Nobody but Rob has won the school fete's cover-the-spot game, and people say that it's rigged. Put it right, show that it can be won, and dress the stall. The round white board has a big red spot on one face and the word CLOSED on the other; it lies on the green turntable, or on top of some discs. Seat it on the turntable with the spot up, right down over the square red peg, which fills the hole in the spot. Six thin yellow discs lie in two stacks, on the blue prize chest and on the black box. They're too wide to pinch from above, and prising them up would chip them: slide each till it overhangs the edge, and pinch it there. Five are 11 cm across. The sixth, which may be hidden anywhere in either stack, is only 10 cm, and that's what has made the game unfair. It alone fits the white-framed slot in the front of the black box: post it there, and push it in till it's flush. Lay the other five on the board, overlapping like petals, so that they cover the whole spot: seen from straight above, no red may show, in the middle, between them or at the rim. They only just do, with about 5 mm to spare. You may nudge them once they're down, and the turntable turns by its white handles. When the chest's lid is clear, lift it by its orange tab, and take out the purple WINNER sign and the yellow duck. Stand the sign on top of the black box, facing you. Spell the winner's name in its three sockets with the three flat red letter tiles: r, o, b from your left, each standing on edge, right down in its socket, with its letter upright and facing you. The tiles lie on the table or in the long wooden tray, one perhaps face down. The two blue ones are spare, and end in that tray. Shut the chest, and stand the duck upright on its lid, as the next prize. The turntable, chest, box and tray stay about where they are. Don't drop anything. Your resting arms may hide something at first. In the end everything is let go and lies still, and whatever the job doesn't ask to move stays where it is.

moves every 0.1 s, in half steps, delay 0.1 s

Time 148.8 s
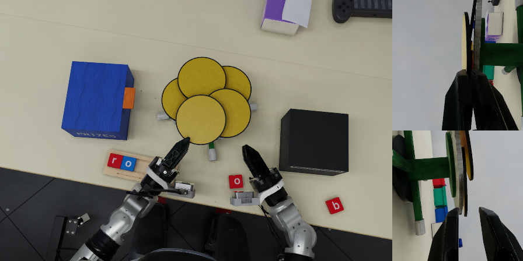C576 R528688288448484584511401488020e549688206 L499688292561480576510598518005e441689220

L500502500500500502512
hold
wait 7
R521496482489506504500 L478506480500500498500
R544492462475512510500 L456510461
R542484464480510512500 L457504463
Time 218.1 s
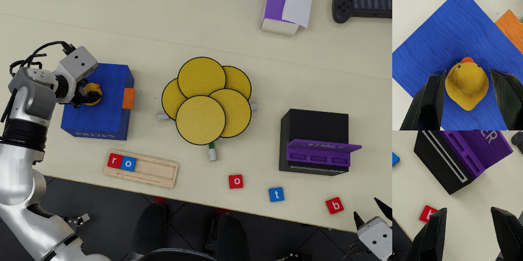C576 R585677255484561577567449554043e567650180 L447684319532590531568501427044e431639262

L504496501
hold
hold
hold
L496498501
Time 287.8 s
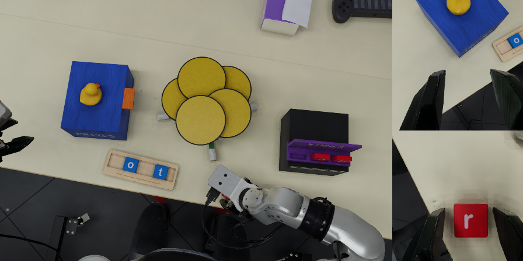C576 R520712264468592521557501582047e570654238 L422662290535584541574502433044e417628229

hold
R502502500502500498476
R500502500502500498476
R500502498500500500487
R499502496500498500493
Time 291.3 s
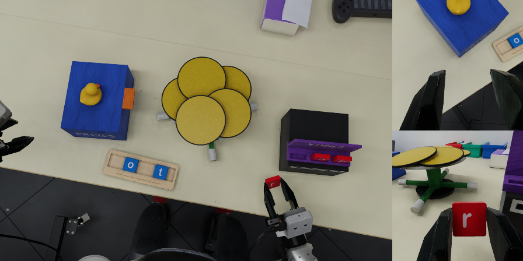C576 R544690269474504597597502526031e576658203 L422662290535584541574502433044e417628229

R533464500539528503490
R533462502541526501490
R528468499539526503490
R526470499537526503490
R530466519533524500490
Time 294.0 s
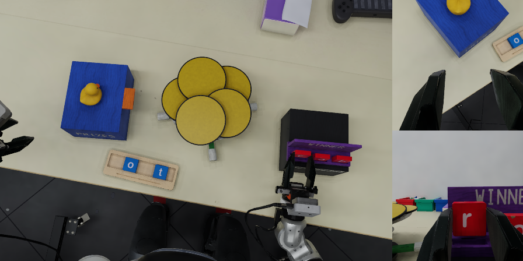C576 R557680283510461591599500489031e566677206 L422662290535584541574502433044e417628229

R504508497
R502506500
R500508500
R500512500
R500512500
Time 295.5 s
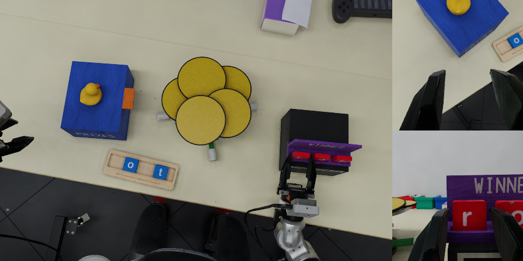C576 R557683282510461592599500489040e564679207 L422662290535584541574502433044e417628229

hold
R496494478
R494490456
R497462458
R502434477500498498500
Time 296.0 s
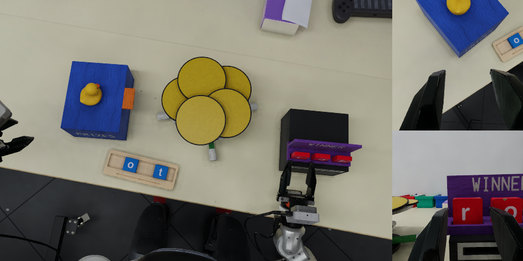C576 R557682278511462592599501489040e565676204 L422662290535584541574502433044e417628229

R514418508
R523418528496498501500
R549456514482498503500
R559490489472496501500
R549506481478498504500e515442483
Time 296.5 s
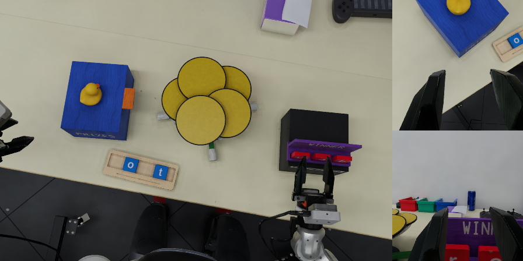C576 R562669278506468594600497493040e574663202 L422662290535584541574502433044e417628229

R537512481485498505507e505466485
R535512481490500502507
R535512481489500498505
R529510483492500499500
R526512485492500499500
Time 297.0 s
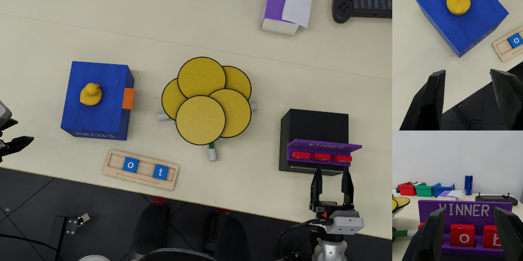C576 R569672274504479598600498495047e576654199 L422662290535584541574502433044e417628229

R522512488492500499500
R520510488491500497500
R518510489491500497500
R518510489493500497500
R518510489494500499500
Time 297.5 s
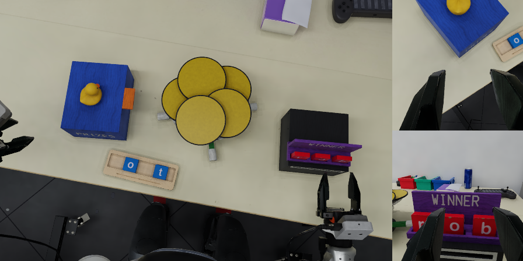C576 R573674271502484599600497497047e576651199 L422662290535584541574502433044e417628229

R515508491
R509504496
R508502499
R506502499
R506502499
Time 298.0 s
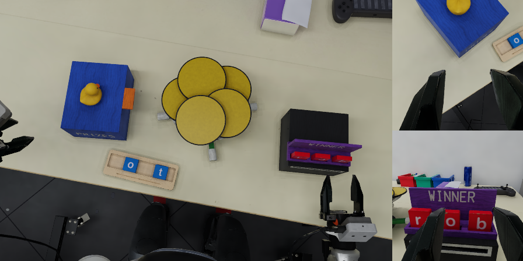C576 R574675270502486599600498498047e577650199 L422662290535584541574502433044e417628229

R506502497
R504502497
R504502499
hold
hold
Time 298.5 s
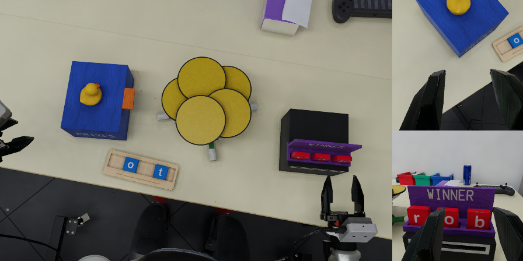C576 R575675270502487599600497497047e577650199 L422662290535584541574502433044e417628229

hold
hold
hold
hold
hold
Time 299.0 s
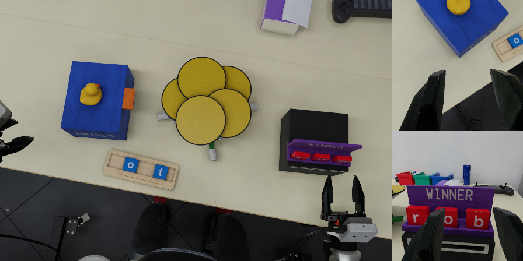C576 R575675270502487599600497497047e577650199 L422662290535584541574502433044e417628229

hold
hold
hold
hold
hold
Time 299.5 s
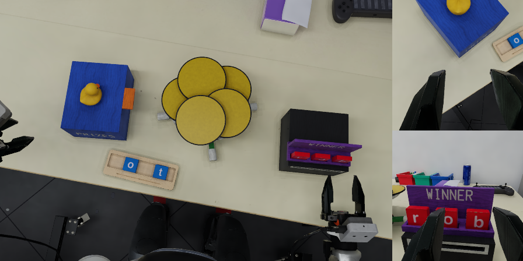C576 R575675270502487599600497497047e577650199 L422662290535584541574502433044e417628229

hold
hold
hold
hold
hold
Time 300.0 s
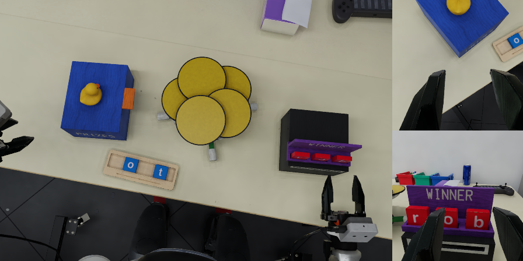C576 R575675270502487599600497497047e577650199 L422662290535584541574502433044e417628229

done
